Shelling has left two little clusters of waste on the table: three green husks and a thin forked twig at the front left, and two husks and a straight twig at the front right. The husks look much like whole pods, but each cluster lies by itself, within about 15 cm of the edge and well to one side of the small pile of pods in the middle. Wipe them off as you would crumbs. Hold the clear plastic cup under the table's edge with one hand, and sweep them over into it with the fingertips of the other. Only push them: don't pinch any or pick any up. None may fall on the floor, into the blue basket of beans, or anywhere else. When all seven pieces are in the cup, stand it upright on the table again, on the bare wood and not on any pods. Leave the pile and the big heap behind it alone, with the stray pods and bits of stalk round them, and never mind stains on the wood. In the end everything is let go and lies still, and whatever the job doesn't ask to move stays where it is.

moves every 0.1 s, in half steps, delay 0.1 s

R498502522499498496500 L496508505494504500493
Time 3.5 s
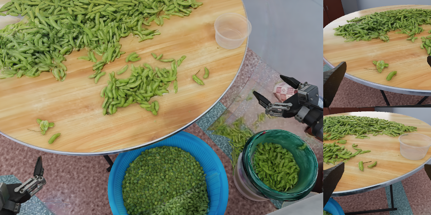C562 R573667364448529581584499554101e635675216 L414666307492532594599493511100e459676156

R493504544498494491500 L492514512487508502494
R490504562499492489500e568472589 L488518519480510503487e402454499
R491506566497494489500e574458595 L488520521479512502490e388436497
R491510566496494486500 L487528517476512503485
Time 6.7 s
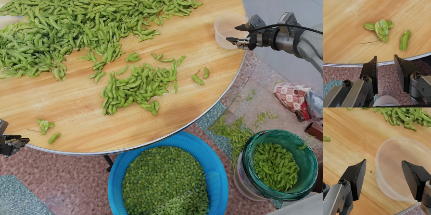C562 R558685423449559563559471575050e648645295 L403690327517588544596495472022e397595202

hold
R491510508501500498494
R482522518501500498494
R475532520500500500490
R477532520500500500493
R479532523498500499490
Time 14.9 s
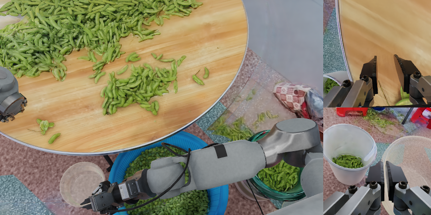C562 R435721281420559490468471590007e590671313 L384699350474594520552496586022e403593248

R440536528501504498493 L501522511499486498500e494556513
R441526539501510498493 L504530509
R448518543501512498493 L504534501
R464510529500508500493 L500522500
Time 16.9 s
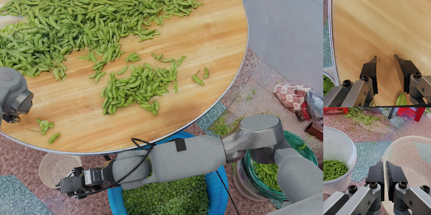C562 R414727296420559501480471594007e570670315 L385707351474595518546496589022e400614247

L500508500
L500508500
L501506498
L501506498
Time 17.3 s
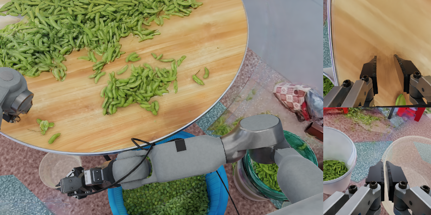C562 R414727296419559501480471594007e569669315 L385707351474595518546496589022e400614247

L501506498
L501506496
L501506496
L501506496
L501506496
L501506496
L501506496
L501506496
L501506496
L501506496
L515502490
L530498484
L547500476
L553500476
L555500474
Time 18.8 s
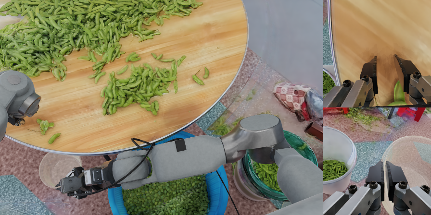C562 R414727296419559501480471594007e569669315 L392707347473595518545496589022e400614245

L553500474
L553500474
L553500474
L551500475500514500500
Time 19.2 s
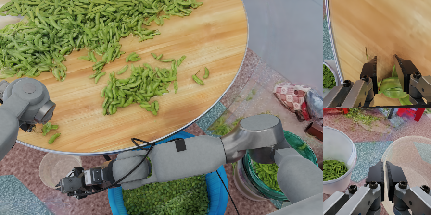C562 R414727296419559501480471594007e569669315 L401707342473595518546496589022e399614243

L547500476500524500500
L541500474498532499500
L539500474498536499500
L534500470500536500500
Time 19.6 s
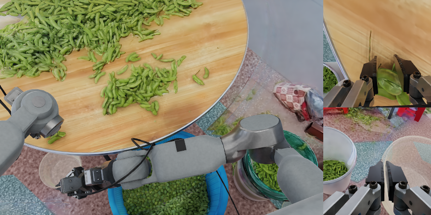C562 R414727296419559501480471594007e569669315 L411707338478595524565496576022e397613236

L532500468501536498500
L531500465499536498500
L527500464498536499500
L525500464500536500500
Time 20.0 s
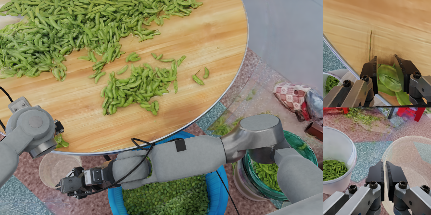C562 R414727296419559501480471594007e569669315 L416707333484595528581496559022e395612227

L522500461500536500500
L521500458498532499500
L519500456498528499500
L517500455500516500500
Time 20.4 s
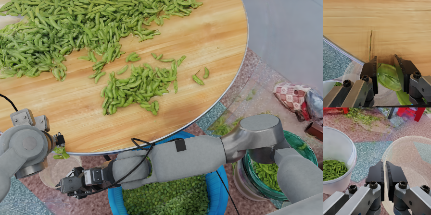C562 R414727296419559501480471594007e569669315 L420707326491595531592496538022e394612217

L516500453
L514486467e501482475
L508474479e501478484
L501446511
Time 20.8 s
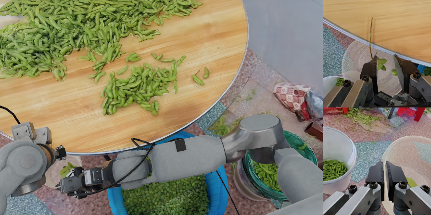C562 R414727296419559501480471594007e569669315 L423705319492595530593496536022e394611212

L499428531
L500424544
L498428543
L497456526
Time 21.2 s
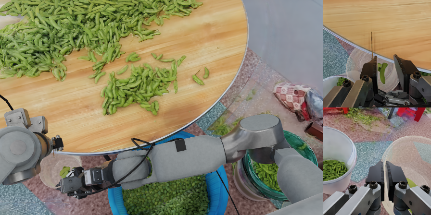C562 R414727296419559501480471594007e569669315 L424693324492595529593496537022e394607213

L496478515e502484507
L499494504e501488502
L499494504
L499494504
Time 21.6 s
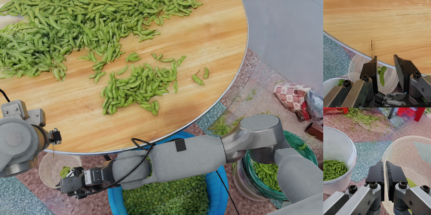C562 R414727296419559501480471594007e569669315 L423691325492595530593496536022e394605215

L499494504
L499496502
hold
hold
